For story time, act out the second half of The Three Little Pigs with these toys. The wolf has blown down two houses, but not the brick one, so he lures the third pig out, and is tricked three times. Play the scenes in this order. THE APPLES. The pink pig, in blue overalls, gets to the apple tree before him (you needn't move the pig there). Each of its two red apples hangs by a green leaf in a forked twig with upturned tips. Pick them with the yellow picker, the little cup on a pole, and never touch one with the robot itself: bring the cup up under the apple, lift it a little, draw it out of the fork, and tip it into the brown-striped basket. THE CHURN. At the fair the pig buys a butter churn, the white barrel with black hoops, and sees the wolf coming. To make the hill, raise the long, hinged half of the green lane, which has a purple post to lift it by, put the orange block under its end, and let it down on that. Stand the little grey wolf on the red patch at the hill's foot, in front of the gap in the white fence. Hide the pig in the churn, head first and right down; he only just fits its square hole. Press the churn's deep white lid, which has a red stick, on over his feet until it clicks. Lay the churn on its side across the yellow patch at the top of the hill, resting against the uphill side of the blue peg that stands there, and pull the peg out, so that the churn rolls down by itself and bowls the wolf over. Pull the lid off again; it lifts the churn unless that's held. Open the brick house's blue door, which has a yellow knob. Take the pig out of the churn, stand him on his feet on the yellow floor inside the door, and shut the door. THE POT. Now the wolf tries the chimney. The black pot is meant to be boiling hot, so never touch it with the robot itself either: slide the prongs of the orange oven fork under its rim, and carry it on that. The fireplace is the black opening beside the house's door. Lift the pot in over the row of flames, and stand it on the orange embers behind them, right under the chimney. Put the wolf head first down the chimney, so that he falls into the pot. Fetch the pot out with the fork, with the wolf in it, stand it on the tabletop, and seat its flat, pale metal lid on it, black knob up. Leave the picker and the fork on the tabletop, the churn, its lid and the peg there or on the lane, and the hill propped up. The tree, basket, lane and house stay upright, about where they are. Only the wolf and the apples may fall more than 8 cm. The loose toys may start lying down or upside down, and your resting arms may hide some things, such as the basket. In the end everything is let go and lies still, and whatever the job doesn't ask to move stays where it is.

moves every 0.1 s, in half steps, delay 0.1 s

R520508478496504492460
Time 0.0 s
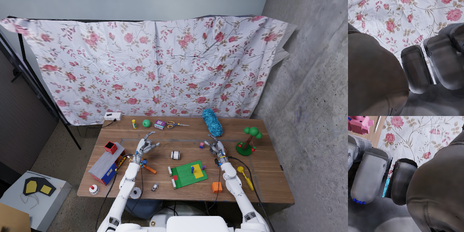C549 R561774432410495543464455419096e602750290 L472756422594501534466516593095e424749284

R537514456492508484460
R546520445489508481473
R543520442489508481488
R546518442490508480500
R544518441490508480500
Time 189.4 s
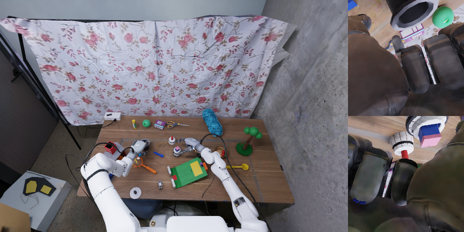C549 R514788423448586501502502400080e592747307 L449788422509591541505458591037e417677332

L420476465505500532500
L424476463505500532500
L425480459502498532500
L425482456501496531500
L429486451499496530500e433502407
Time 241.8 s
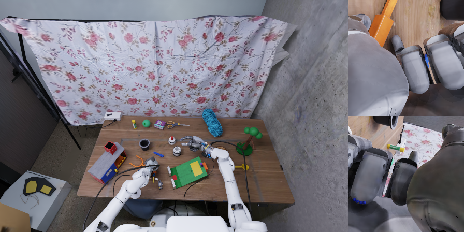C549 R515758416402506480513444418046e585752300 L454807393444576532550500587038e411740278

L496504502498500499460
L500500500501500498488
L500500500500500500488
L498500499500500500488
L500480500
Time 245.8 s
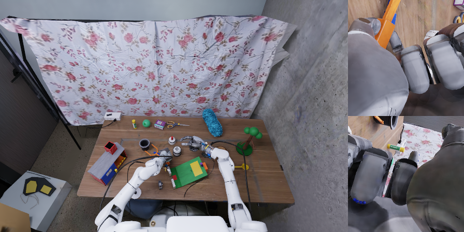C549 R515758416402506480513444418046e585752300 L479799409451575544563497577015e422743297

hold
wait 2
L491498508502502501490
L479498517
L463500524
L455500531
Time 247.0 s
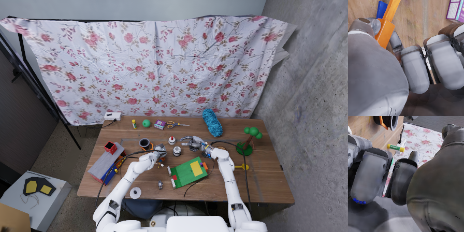C549 R515758416402506480513444418046e585752300 L468799419451575545564496576015e419738301

L471498521
L480492512
L484484508
L489476504
L493472502
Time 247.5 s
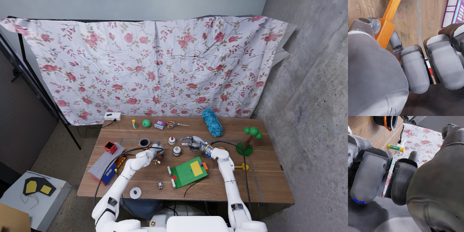C549 R515758416402506480513444418046e585752300 L463797422451575545564497577015e418736303

L496474502
L496478502
L496472502
L496466502
L495460503
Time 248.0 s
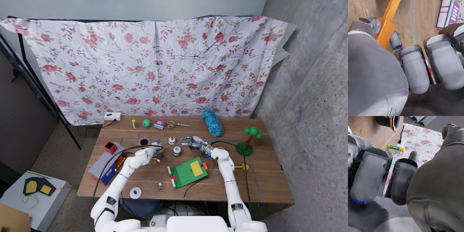C549 R515758416402506480513444418046e585752300 L463791422451575544564497577015e417735304

L495460503
L495474503
L496488505
L497498500
hold
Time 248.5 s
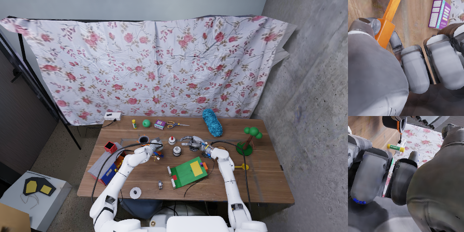C549 R515758416402506480513444418046e585752300 L463786423451575545564496577015e416734304

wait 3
L483498474500498500490
L470496448500494500490
L473502456500494500490
L477504451498494499490
L470500441498492499490
L475502455500494500490
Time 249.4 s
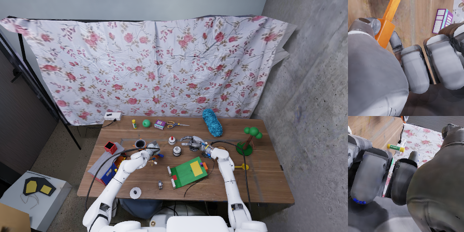C549 R515758416402506480513444418046e585752300 L457785413449575542560496580015e411733295

L476502453500494500490
L470500441500490500490
L475502455500492500490
L477504451498494499490
L471500444498492499490
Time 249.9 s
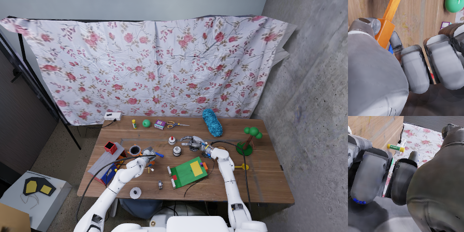C549 R515758416402506480513444418046e585752300 L450784400447575539555495584015e405732282

L473502453500494500490
L479504458500494500490
L479502458
L480502461500496500490
L482502468500496500490
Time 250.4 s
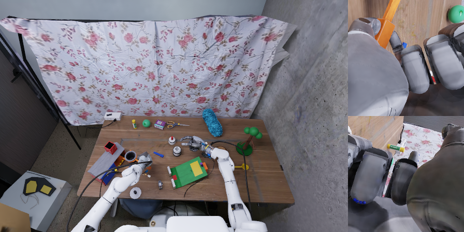C549 R515758416402506480513444418046e585752300 L445784390445575537551495586015e401729272

L490502480
L489502489500498500490
L484500495
L481500495500498500490
L481500495
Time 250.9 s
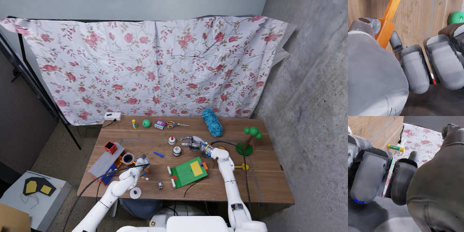C549 R515758416402506480513444418046e585752300 L442784387445575536549495587015e400727267

L484502495497498500490
L484502495
L485502496500498500490
L491502498
L496504499
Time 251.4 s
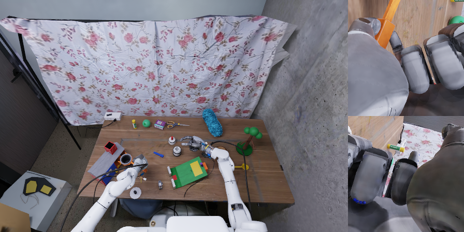C549 R515758416402506480513444418046e585752300 L439783386444576535548495587015e399726266

hold
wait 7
L484500508503500500490
L469500516
L451500523
L446498526
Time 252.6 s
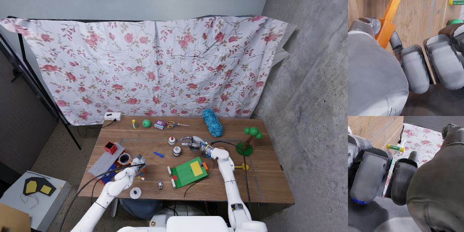C549 R515758416402506480513444418046e585752300 L435784388445576535548494587015e399725265

L442494531
L442494531
L444494532
L444494532
L452500528
